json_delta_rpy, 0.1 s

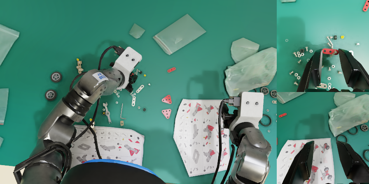R 289 -234 101, 73 7 -68, 9 -100 -1, 38. L 363 54 36, 48 -29 -83, -50 -86 1, 27. Camera 107 -7 723, 28 4 -96, 15 -99 0

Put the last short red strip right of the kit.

{"left": {"position": {"x": -0.1, "y": -5.5, "z": 0.0}, "rotation": {"roll": 0.0, "pitch": 0.0, "yaw": -0.9}, "grip": 0.29}}
